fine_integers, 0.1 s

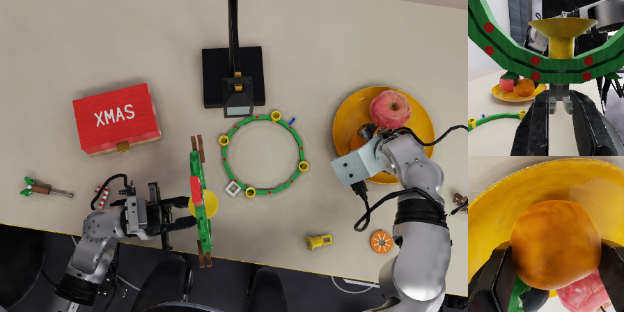R 392 -223 39, 33 5 -94, 72 63 28, 58. L 209 47 137, 32 -91 26, -95 -33 1, 16. Camera 136 -17 828, 23 5 -97, 19 -98 0
39161,-22332,3928,12147,25776,2644,5785,20898,4742,13682,12223,-8642,15860,1592

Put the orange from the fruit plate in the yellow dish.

38340,-21218,7871,12393,26043,3166,5073,20912,4762,13680,12223,-8641,15845,0
